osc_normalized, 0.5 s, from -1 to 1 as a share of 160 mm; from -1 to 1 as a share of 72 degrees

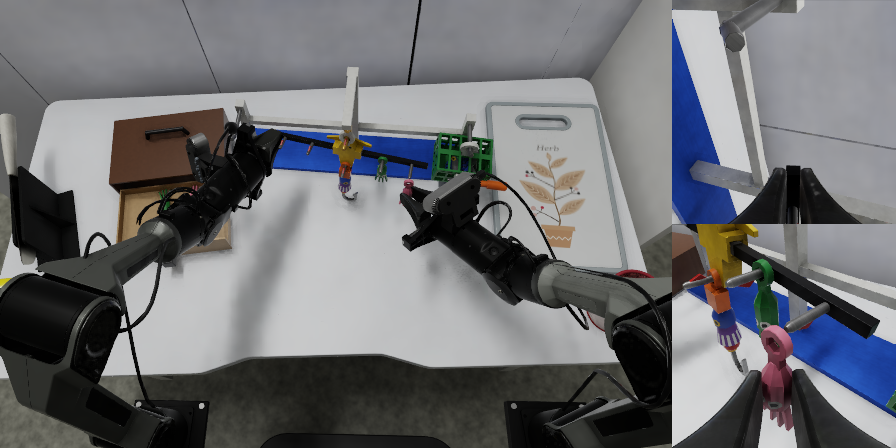R 357 -98 133, 74 58 -35, 59 -80 -9, 15. L 453 133 169, 86 -41 -30, 29 -8 95, 7. Camera 3 -5 844, 40 4 -92, 0 -100 -4

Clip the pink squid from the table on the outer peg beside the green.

[0.013, -0.005, 0.003, 0.000, 0.000, 0.000, 1.00, 0.000, 0.000, 0.000, 0.000, 0.000, 0.000, 1.00]
